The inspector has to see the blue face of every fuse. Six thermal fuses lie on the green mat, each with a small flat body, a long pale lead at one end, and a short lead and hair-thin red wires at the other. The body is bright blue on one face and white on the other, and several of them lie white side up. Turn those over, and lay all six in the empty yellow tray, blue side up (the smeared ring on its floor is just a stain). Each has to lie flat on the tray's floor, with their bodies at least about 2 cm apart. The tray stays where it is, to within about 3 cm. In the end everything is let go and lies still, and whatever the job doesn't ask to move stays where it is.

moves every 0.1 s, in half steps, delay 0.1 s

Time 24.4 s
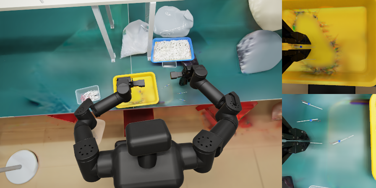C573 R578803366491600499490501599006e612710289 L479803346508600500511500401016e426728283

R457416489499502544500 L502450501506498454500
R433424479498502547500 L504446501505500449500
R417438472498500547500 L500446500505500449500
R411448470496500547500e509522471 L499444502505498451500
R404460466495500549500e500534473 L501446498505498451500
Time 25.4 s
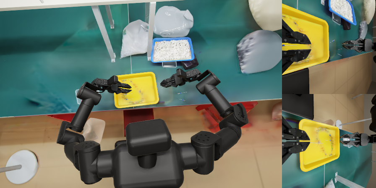C573 R534775353417556494492499600006e616717277 L484775345582556507508500400017e409735258

R394486469495502551500 L520456496503500451500
R394488469495500551500e426582481 L524458497503498451500
R401492474494500546500e417578483 L530468499504500453500
R408492480493502542500 L534476500503500457500
R431494487494502532500 L530486503502498467500
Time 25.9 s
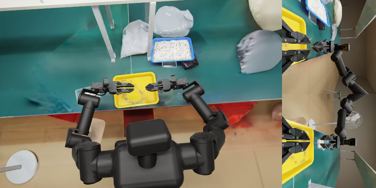C573 R507770346401515493492499600006e601734274 L491764344599515507507500400017e417741255

R446496492496502526500 L524494503501498475500
R465498498498502514500 L520496502500500485500
R473502498 L520498504500500494500
R489500501 L511496504
R496498501 L505498504
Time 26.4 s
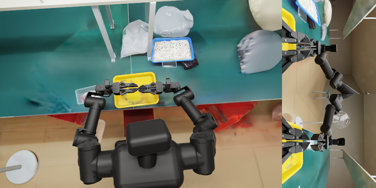C573 R496770344400500493493500600006e590740273 L496763344600500507507500400017e425745256

hold
hold
hold
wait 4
L500498500500500500483
L502500501500500500483
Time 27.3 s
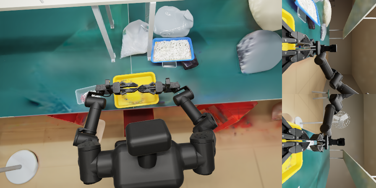C573 R496769344400500493493500600006e590740274 L497762344600500507507500400014e426745257

L503500499500500500489
L500498500
hold
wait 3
R501502498500500500514
R501502498500500500513
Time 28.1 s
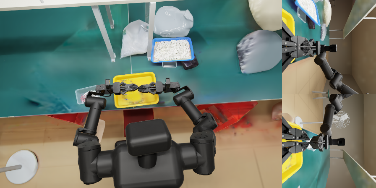C573 R496769344400500493493500600007e590740274 L497762344600500507507500400000e426745257

R501502498500500500510
hold
R519502500500500494500 L488504498498500508500
R537504501498502485500 L477506499497500516500
R566506502498506472500 L468510503497500529500
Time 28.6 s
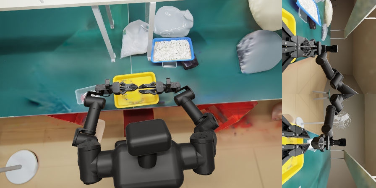C573 R498770344400503494494501600018e594738273 L495762344600503507507499400000e423744256

R581508496497506463500 L465514506499500537500
R597510490495508455500 L463520512498500546500
R602512488496508451500 L464526514497500549500
R607514485497508449500 L469530518497500549500
R605516486495508450500e568426475 L474532521497500549500
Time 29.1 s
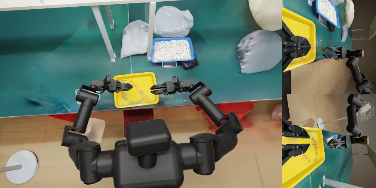C573 R521773343408540500503506600018e617723267 L486769347591541508509498400000e412737258

R603516484495508450500e553432479 L483534522497502549500
R601516485496508451500 L485536522497502549500
R601520485496508451500 L487538521497500549500
R600520487496508451500 L489540522497500549500
R599524485495508450500 L497540518495502549500
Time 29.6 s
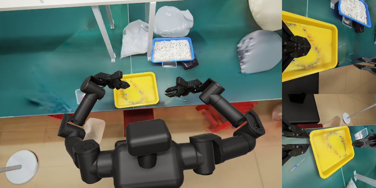C573 R548780339436577503514508599018e629706264 L479781353563577506511499401000e411730269

R597526486496508451500 L498540518495502549500
R593532485496508451500 L497542518495502549500
R591538484495508450500 L497544516495502549500
R576544486495508456500 L498544512496500547500
R559550487495506461500 L497540510497500543500
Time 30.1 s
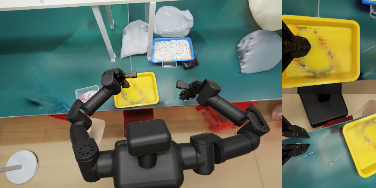C573 R575789335478598503525503597018e630702266 L478793356524597502512499401000e421725284

R537548488495504469500e474538523 L498532506498500535500
R519542493496504478500 L496524505498500527500
R508536496497504489500 L496520505498500514500
R501528496 L497520503500500506500
R502514501 L497512503
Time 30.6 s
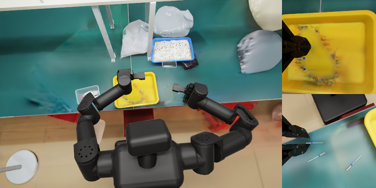C573 R583800333499600500529500596018e626708271 L477800358501600500512500401000e433722291

R500506500 L501506498
hold
hold
R495514503 L500512500
R491528503 L501522498
R492532500 L501524496
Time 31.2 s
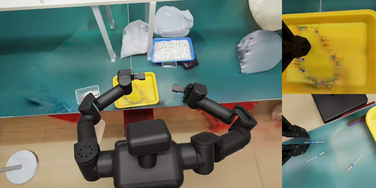C573 R583802333500600500530500596018e625710271 L477802358500600501512501401000e434723291

R496528499 L501520496
R499520497 L501514498
R499514497 L501512498
R500508500 L502506501
R500506500 L502504501
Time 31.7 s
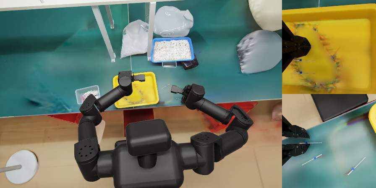C573 R582807333499600500530500596018e623713271 L477806357500600501512501401000e435725290

R500504500501500498488 L502502501498500499514
R500504500501500498488 L500500500498500499514
R499504496498500499492 L501500498500500500511
R500504494
R500504494
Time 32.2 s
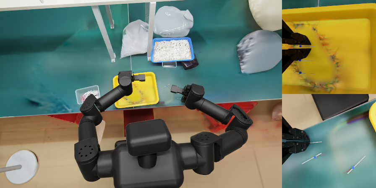C573 R582808334500600501529499596006e623713272 L478806357500600500512500401012e435725290

R500504494
R500504494
R500484494498498499506 L500486500499500496506
R498464493498496499500 L500470500500500492506
R477434506502490501500 L499446502502500482500
R457418512502486501500 L500430500503502476500
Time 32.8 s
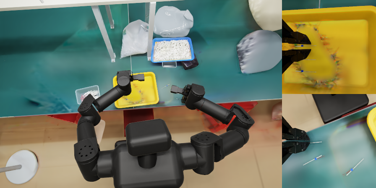C573 R581803332500600499527501596006e623711273 L477803357504600500512499401017e431724289

R419432517503482499500 L483418493506502468500
R395454520504482499500 L475412480503502463500
R372476515501480503500 L449422468503500463500
R376484516502482501500 L442432459506502462500
R375494518502482501500 L428450450506500462500
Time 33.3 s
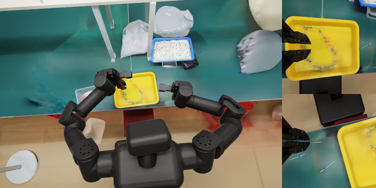C573 R558792335500600499513501599006e614712285 L471783352534594502509499400018e411722277

R376500516502480501500e411526556 L424460449505500464500
R380508515502482501500e407528549 L420470448502500465500
R379516511500482500500 L421476450502500465500
R389520514502484501500 L429486459502498473500
R395522514502484501500 L440492465502498480500
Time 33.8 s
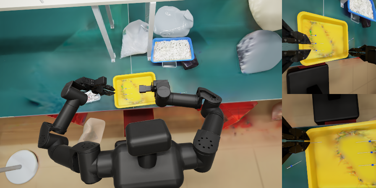C573 R527794338500600500496500600006e592717299 L453773339563578504507500400018e392720253

R426526510501488498500 L460494475503500484500
R447524509500492500500 L465498483501498490500
R473522506 L477496487
R487520502 L482498490
R496510501 L492498498
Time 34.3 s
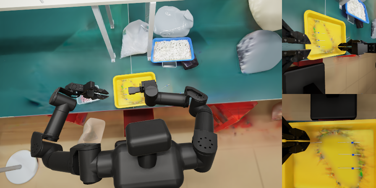C573 R512801339500600500488500599006e578721301 L444772333570571505507500400018e388717245

Re496510492
R497498501e497508495
hold
hold
R499498504
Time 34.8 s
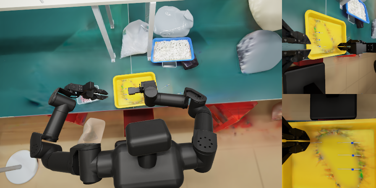C573 R512802339500600499488500599006e577722300 L443772333570571505508500400018e388716244

R499496504
R499498502
hold
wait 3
R500510500
R501520498
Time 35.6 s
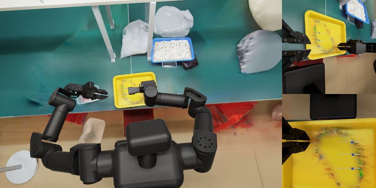C573 R511802339500600500489500599006e577723300 L443772333570571506508500400018e388716244

R503522499
R501520498
R500516500
R501512498
R500508500
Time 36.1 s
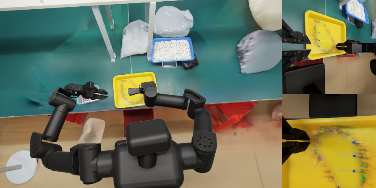C573 R512806339500600500489500599006e577724299 L443772333570571506508500400018e388716244

R500504500
R500502500500498500514
R500502500500498500508
R502502501501500498505
hold
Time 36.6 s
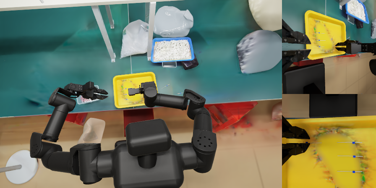C573 R511806339500600500488500599014e576725298 L443772333570571506508500400018e388716244

Re500508494
Re500508494
R499480496499500502505
R503454499500498500505
R535428509
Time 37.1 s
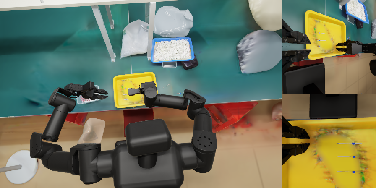C573 R511804338500600499488501599016e578724298 L443772333570571506508500400018e388716244

R562416515
R602436523504498499500
R623462523
R641486519500498500500
R639496518
